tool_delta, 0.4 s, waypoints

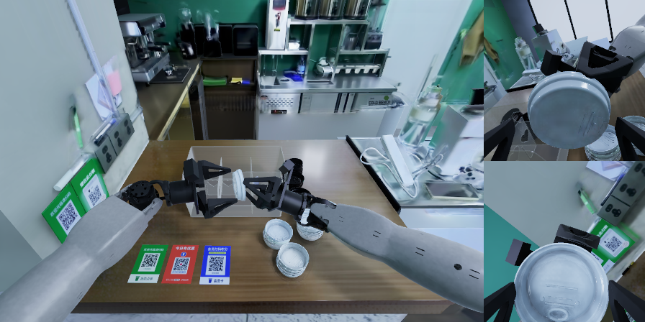R 9 407 463, -93 -32 18, -16 79 59, 80. L -32 404 460, 98 0 21, 20 31 -93, 89. Base. Camera 635, 0 58 81, 100 0 0

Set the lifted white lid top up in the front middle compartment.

R500501499500500501495 L499503510501499501499 B499500500
